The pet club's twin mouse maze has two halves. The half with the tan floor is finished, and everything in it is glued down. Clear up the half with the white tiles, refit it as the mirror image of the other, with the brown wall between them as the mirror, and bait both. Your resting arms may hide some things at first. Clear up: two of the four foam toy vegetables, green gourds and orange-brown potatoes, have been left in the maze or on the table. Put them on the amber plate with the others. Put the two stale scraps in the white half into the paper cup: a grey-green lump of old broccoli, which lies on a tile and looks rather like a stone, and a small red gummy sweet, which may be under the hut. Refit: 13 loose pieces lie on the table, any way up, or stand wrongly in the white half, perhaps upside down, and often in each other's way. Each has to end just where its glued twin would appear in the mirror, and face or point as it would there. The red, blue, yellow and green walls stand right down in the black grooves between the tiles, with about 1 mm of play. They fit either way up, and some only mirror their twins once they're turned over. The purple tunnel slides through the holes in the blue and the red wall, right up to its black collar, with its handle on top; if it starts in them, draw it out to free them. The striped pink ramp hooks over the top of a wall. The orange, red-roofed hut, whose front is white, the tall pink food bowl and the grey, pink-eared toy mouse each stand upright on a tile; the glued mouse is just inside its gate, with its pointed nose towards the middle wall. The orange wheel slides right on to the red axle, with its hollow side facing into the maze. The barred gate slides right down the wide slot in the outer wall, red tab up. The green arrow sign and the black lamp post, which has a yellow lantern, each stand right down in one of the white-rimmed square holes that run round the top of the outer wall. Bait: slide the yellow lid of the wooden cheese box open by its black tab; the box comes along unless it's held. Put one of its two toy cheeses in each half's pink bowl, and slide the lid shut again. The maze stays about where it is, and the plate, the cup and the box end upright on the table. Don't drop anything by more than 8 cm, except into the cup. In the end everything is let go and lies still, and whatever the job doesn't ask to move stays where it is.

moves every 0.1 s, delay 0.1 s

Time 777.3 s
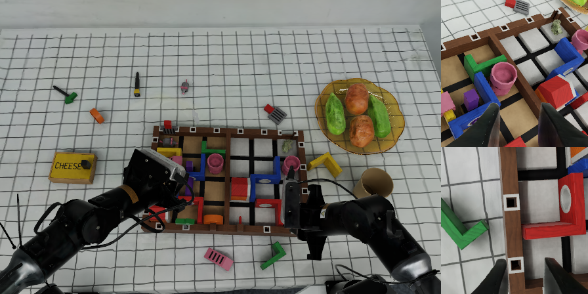C566 R542690285470595510497488599022 L478667311552561559583479448024

R487523461491461494500 L418479504498478509500
R489523460492461495500 L417481497497476510500
R493527469493471496500 L417483488497475510500
R497530479494481497500 L418485482496473510500
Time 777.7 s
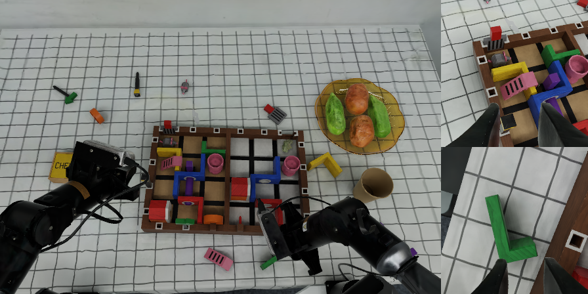C566 R538699273475597491454496589022 L448661309525569568596489475024

R499522489496491498500 L421487473496472510500
R499512495498496499500 L424488466495471510500
R500505497 L445501471497477507500
R500503496 L465513480498485504500
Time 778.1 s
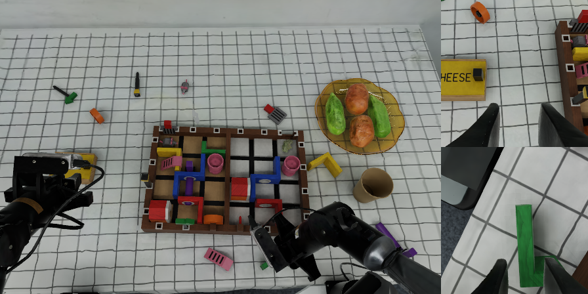C566 R538703272477597489450498586022 L427659301501574568600498501024

R501503496 L484512490500492502500
R501503496 L492507496500496501500
R501502496 L497498500
R500501497 L498496501503499500500
